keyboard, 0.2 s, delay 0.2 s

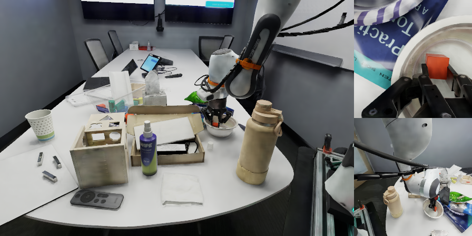R 191 422 777, 8 98 18, 92 0 -38, 29. Camera 449, 1 45 89, 100 -2 0

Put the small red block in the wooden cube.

> r42 s2 x29
